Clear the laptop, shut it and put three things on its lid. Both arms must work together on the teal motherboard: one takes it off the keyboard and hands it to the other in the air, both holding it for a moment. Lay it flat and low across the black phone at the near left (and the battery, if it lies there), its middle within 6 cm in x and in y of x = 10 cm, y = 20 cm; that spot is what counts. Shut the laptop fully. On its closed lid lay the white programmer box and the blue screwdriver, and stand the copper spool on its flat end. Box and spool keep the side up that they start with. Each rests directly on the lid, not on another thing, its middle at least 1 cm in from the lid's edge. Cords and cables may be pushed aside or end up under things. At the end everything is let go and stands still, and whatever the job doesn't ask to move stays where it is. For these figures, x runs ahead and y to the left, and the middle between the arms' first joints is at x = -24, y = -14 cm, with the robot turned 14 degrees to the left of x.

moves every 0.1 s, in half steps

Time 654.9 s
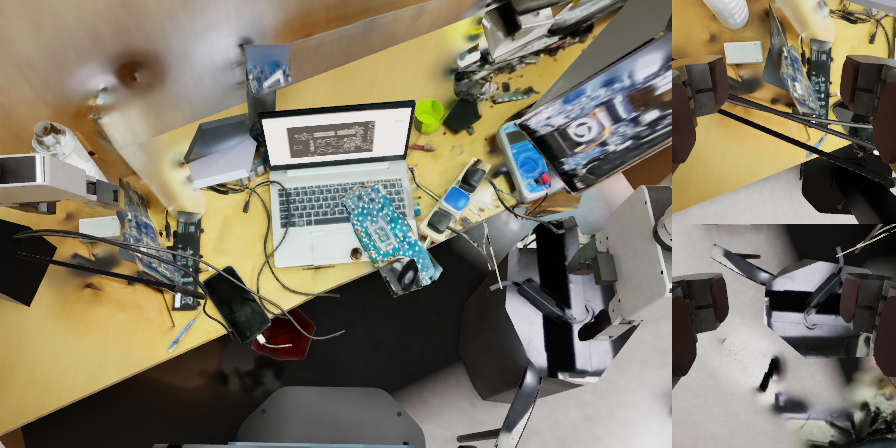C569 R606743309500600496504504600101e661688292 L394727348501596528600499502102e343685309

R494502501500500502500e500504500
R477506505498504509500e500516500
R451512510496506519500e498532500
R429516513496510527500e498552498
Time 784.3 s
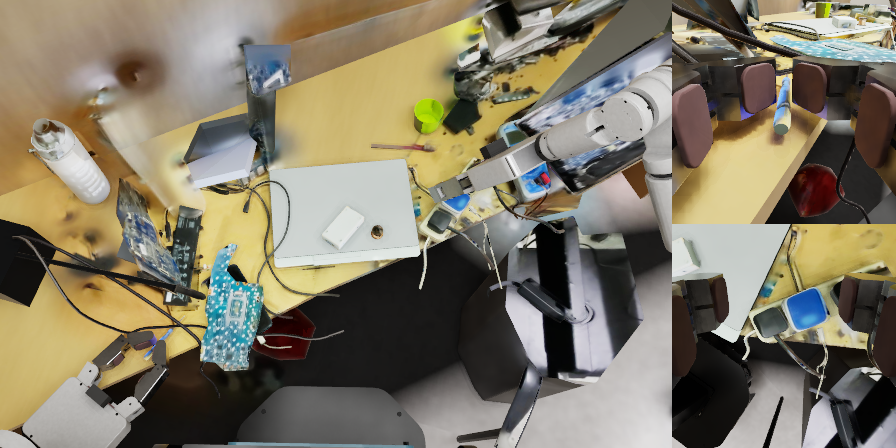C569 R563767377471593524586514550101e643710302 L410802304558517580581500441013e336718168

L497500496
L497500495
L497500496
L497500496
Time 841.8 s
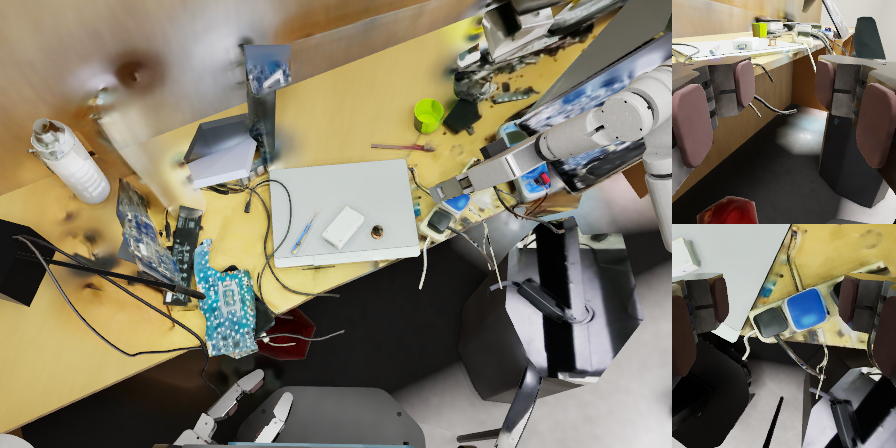C569 R563767377471593524586514550101e643710302 L470798279561508579579500439061e392721147

hold
hold
hold
hold
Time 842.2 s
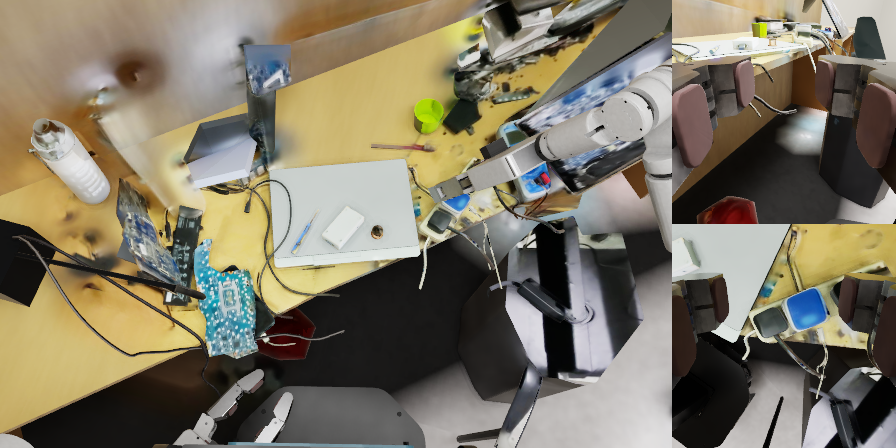C569 R563767377471593524586514550101e643710302 L470798279561508579579500439061e392721147

hold
hold
hold
hold
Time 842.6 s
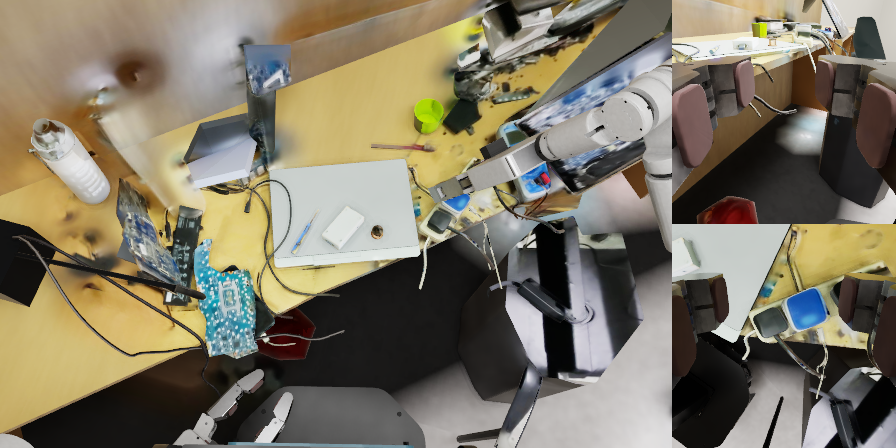C569 R563767377471593524586514550101e643710302 L470798279561508579579500439061e392721147

hold
hold
hold
hold
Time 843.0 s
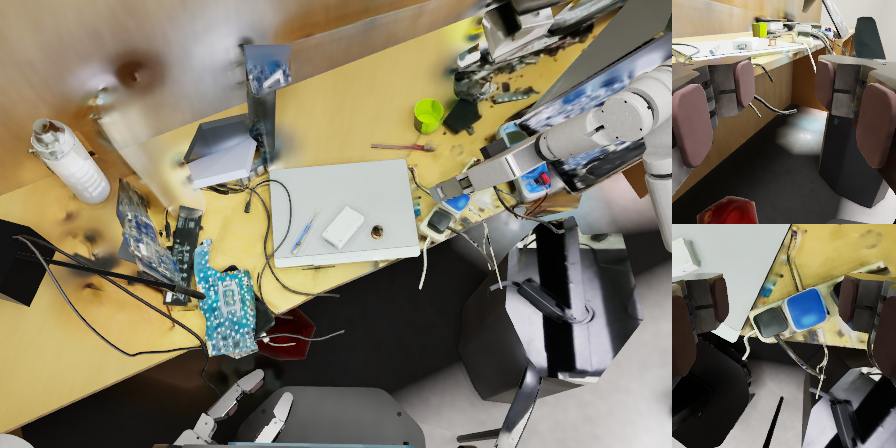C569 R563767377471593524586514550101e643710302 L470798279561508579579500439061e392721147

hold
hold
hold
hold
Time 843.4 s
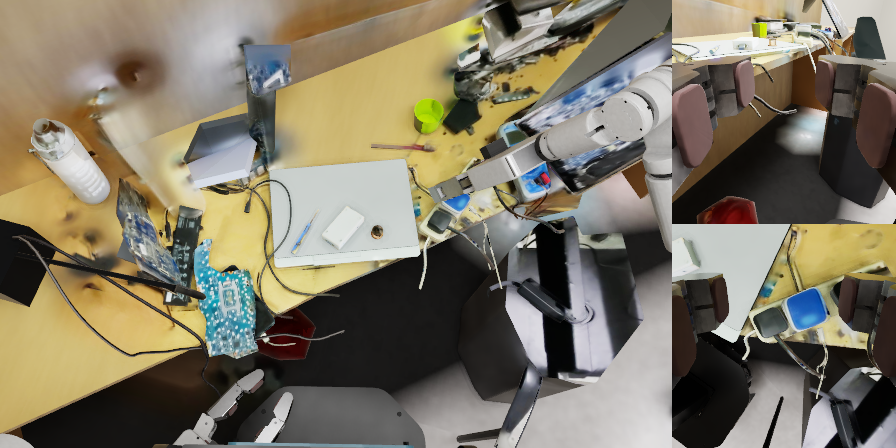C569 R563767377471593524586514550101e643710302 L470798279561508579579500439061e392721147

hold
hold
hold
hold
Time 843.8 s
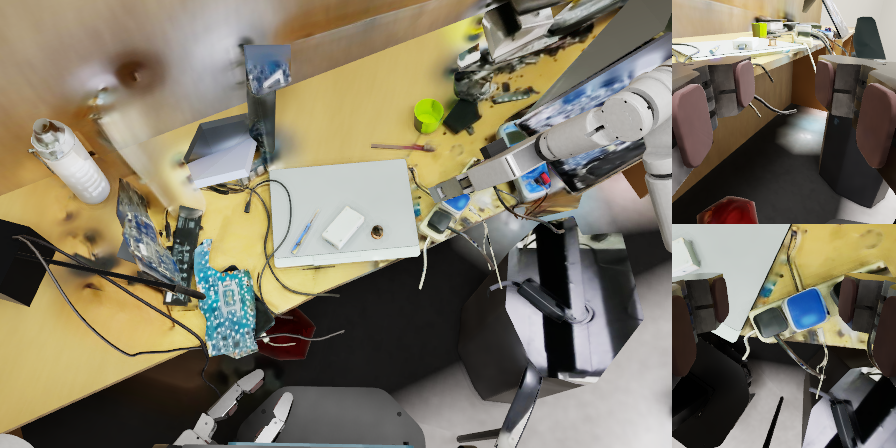C569 R563767377471593524586514550101e643710302 L470798279561508579579500439061e392721147

hold
hold
hold
hold
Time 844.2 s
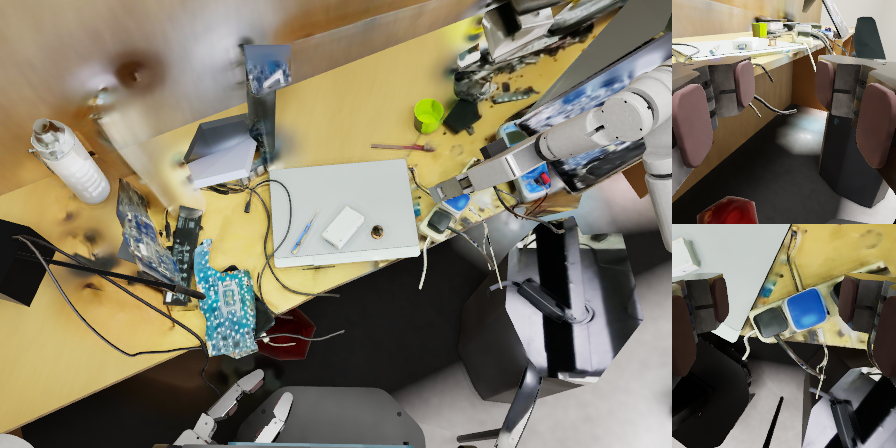C569 R563767377471593524586514550101e643710302 L470798279561508579579500439061e392721147

hold
hold
hold
hold
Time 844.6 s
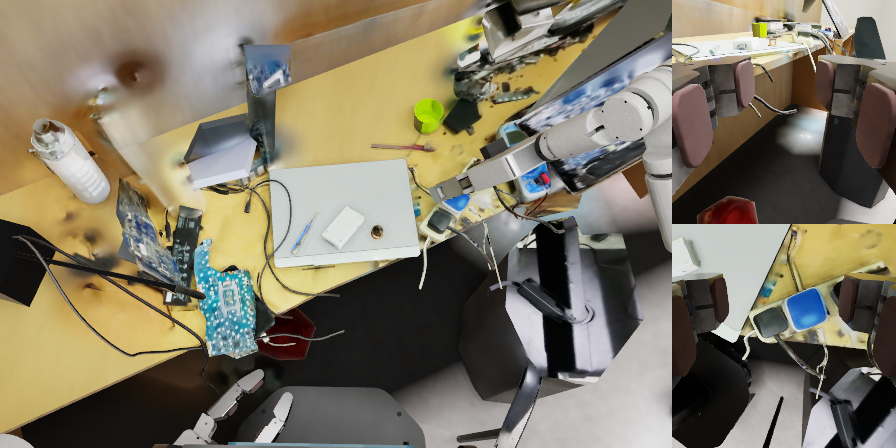C569 R563767377471593524586514550101e643710302 L470798279561508579579500439061e392721147

hold
hold
hold
hold
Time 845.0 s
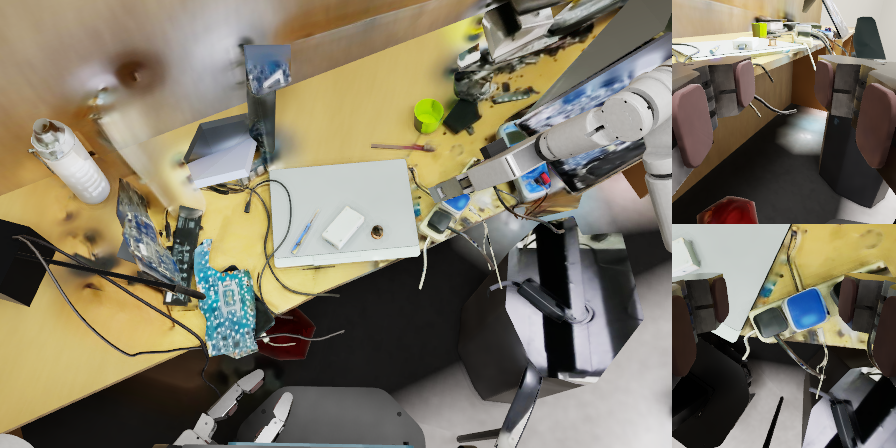C569 R563767377471593524586514550101e643710302 L470798279561508579579500439060e392721147

hold
hold
hold
hold
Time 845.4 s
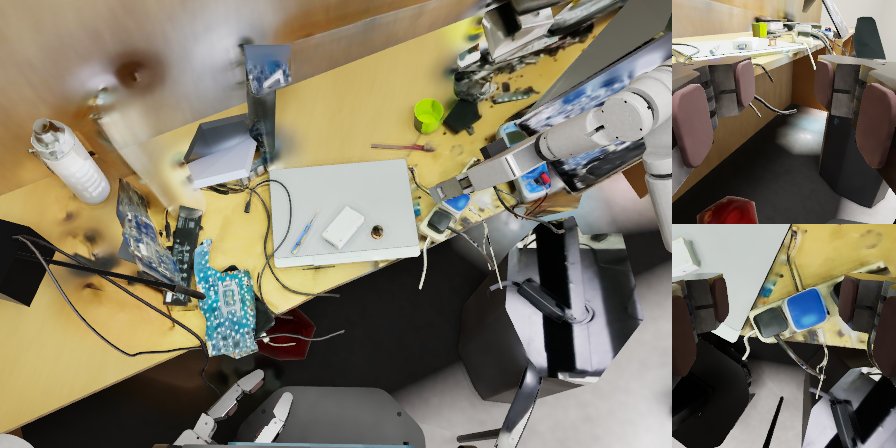C569 R563767377471593524586514550101e643710302 L470798279561508579579500439060e392721147

hold
hold
hold
hold
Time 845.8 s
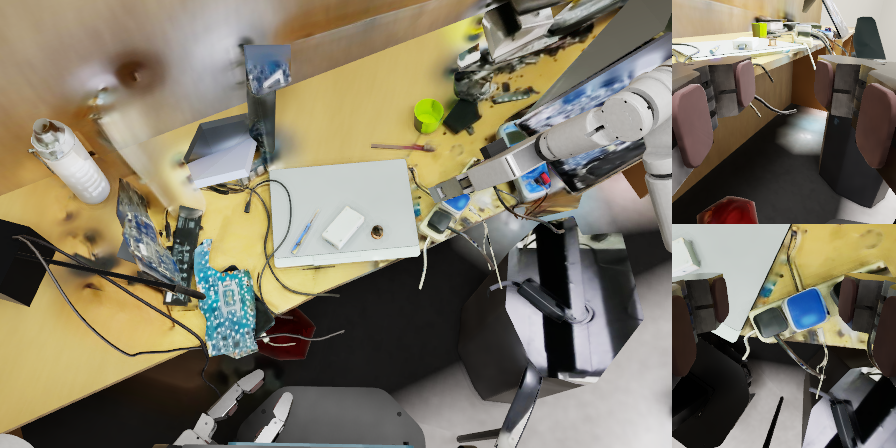C569 R563767377471593524586514550101e643710302 L470798279561508579579500439060e392721147

hold
hold
hold
hold
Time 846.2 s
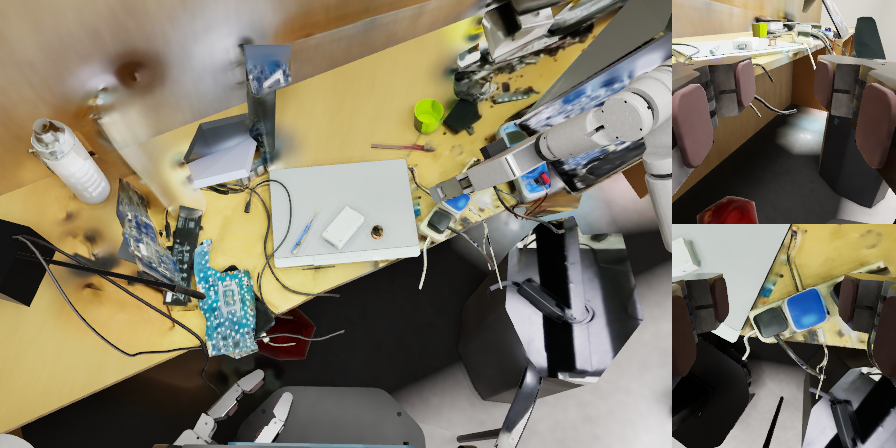C569 R563767377471593524586514550101e643710302 L470798279561508579579500439060e392721147

hold
hold
hold
hold
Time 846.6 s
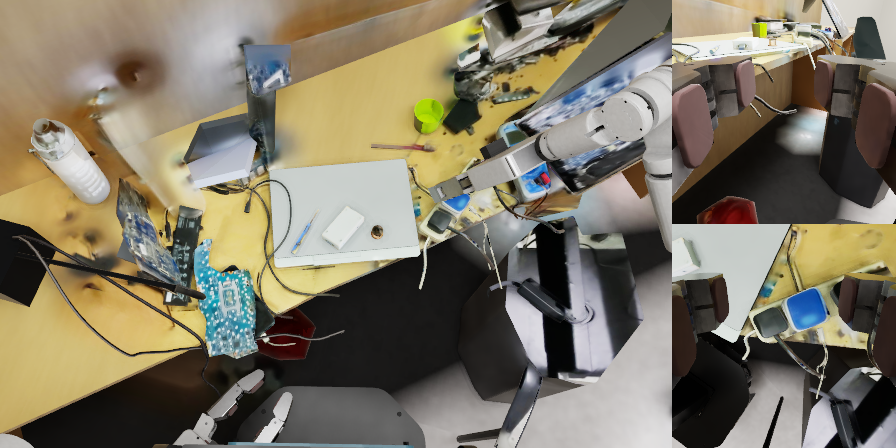C569 R563767377471593524586514550101e643710302 L470798279561508579579500439060e392721147

hold
hold
hold
hold
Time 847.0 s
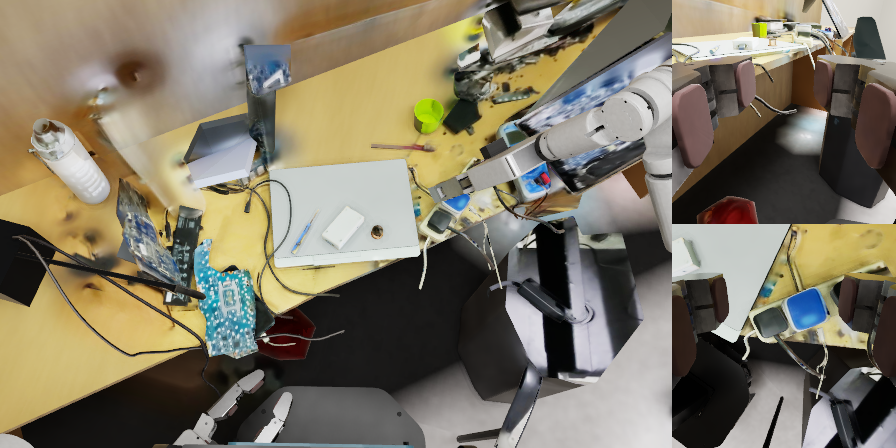C569 R563767377471593524586514550101e643710302 L470798279561508579579500439060e392721147

hold
hold
hold
hold
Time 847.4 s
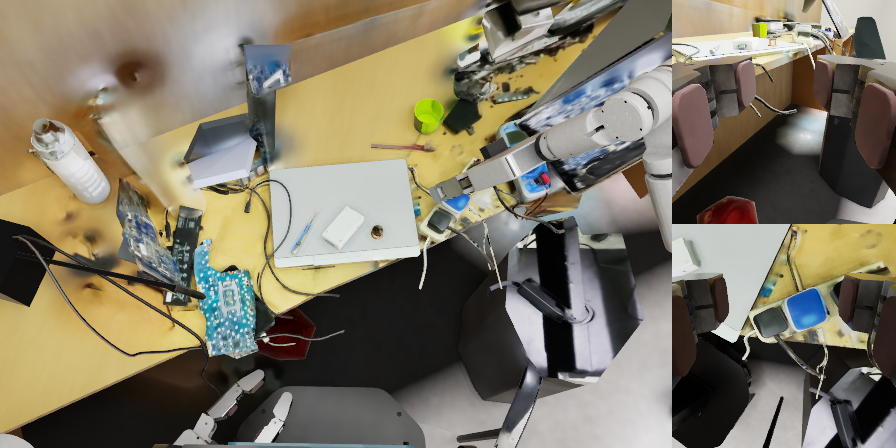C569 R563767377471593524586514550101e643710302 L470798279561508579579500439060e392721147

hold
hold
hold
hold
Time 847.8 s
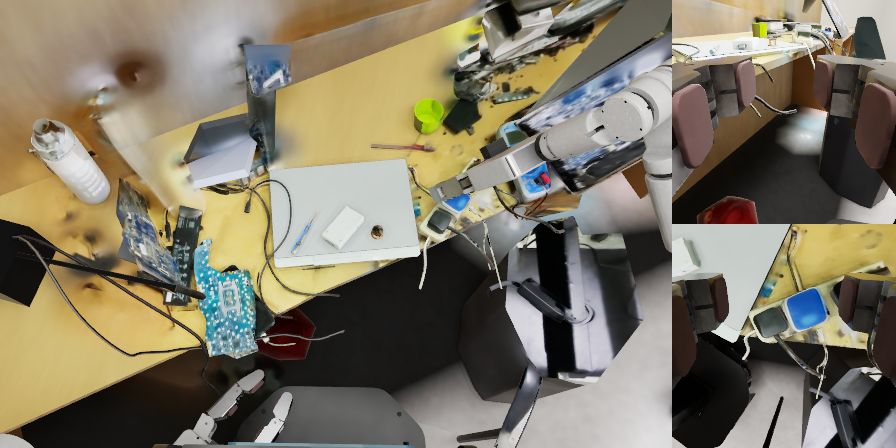C569 R563767377471593524586514550101e643710302 L470798279561508579579500439060e392721147

hold
hold
hold
hold
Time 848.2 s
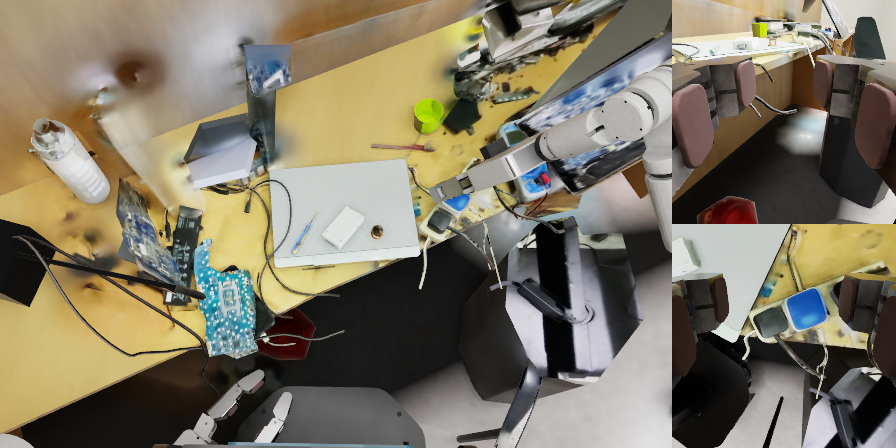C569 R563767377471593524586514550101e643710302 L470798279561508579579500439059e392721147

hold
hold
hold
hold
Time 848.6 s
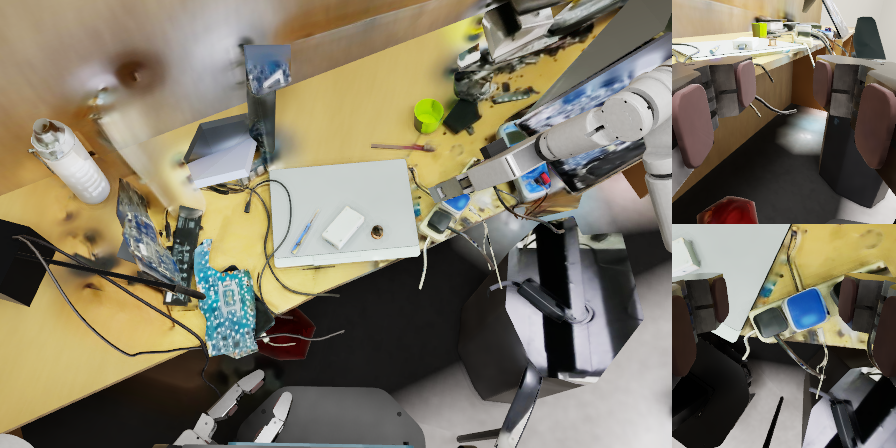C569 R563767377471593524586514550101e643710302 L470798279561508579579500439059e392721147

hold
hold
hold
hold
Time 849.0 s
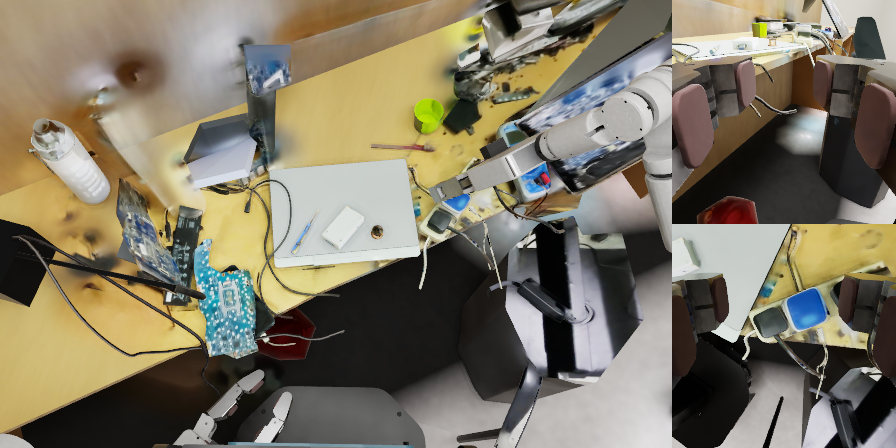C569 R563767377471593524586514550101e643710302 L470798279561508579579500439059e392721147

hold
hold
hold
hold
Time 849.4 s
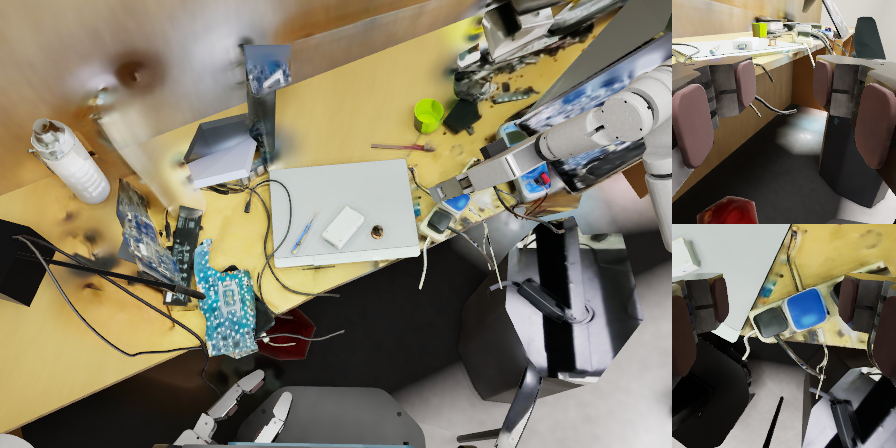C569 R563767377471593524586514550101e643710302 L470798279561508579579500439059e392721147

hold
hold
hold
hold
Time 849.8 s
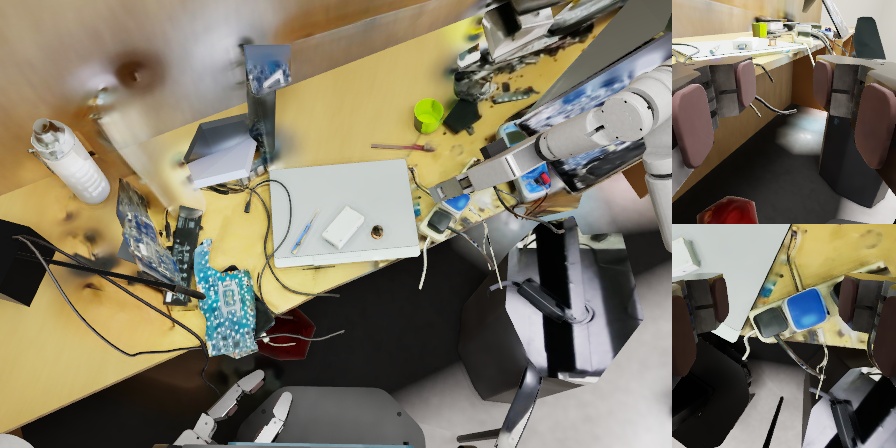C569 R563767377471593524586514550101e643710302 L470798279561508579579500439059e392721147

hold
hold
hold
hold
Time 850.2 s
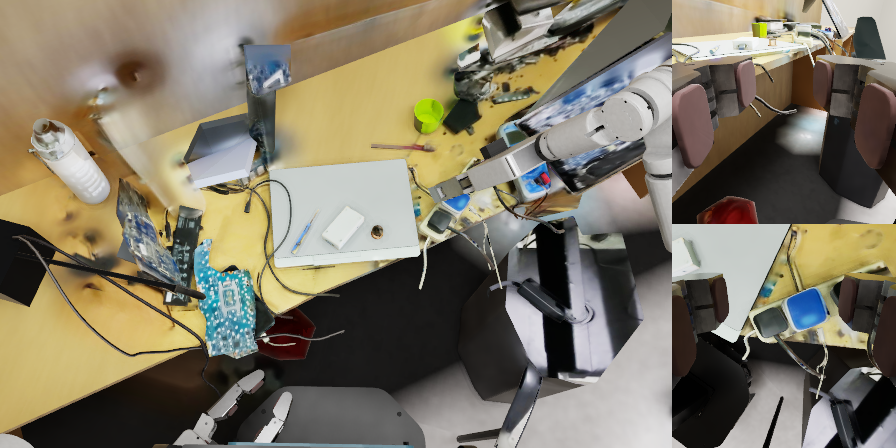C569 R563767377471593524586514550101e643710302 L470798279561508579579500439059e392721147

hold
hold
hold
hold
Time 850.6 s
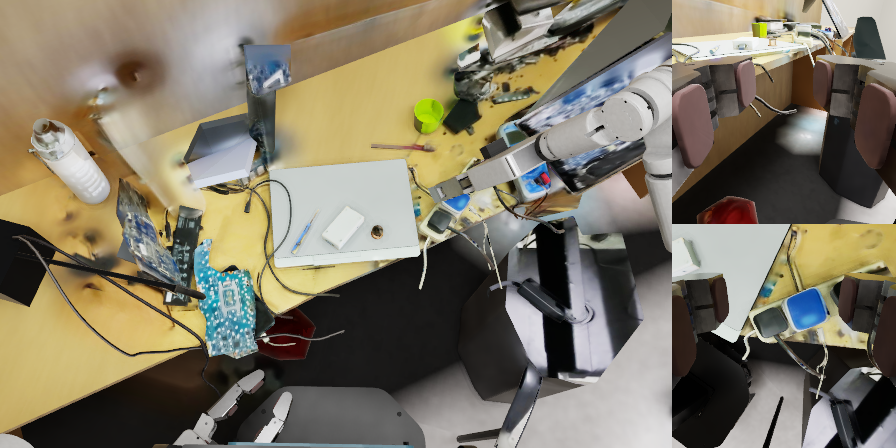C569 R563767377471593524586514550101e643710302 L470798279561508579579500439059e392721147

hold
hold
hold
hold
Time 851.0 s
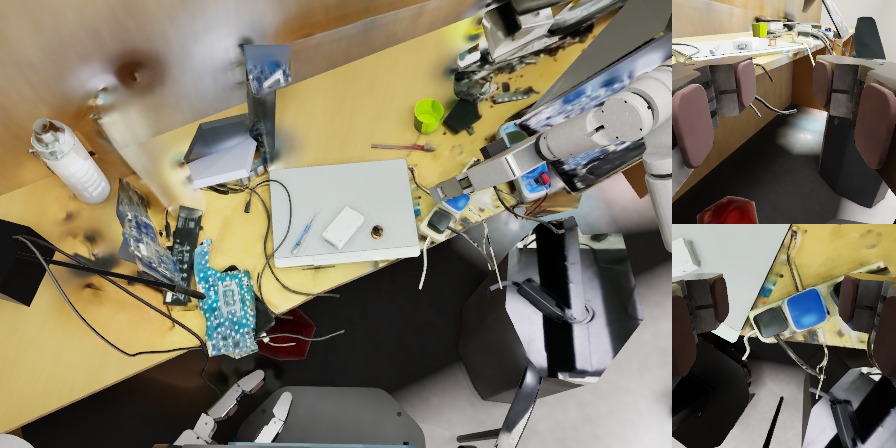C569 R563767377471593524586514550101e643710302 L470798279561508579579500439060e392721147

hold
hold
hold
hold
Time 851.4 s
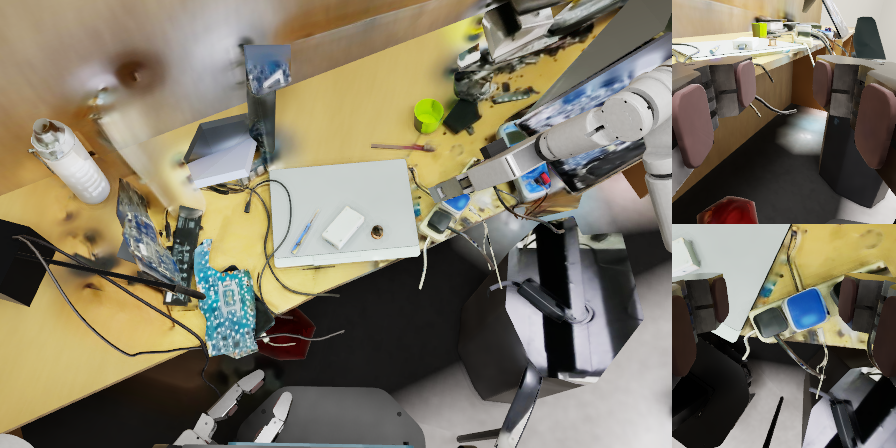C569 R563767377471593524586514550101e643710302 L470798279561508579579500439060e392721147

hold
hold
hold
hold
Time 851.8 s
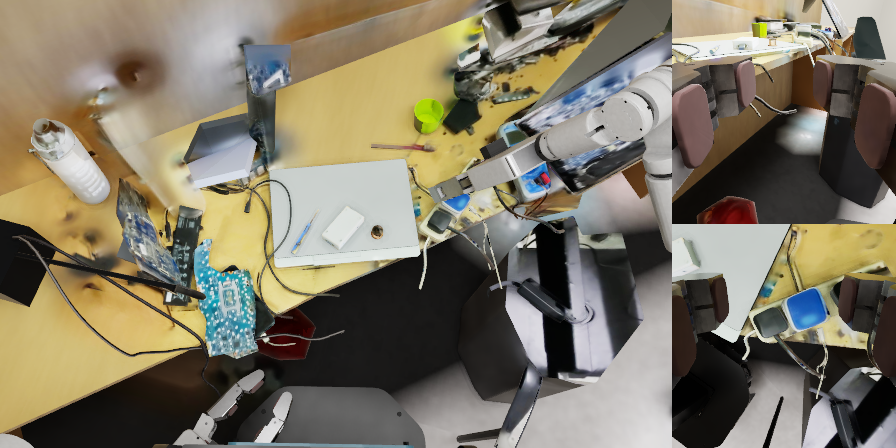C569 R563767377471593524586514550101e643710302 L470798279561508579579500439060e392721147

hold
hold
hold
hold
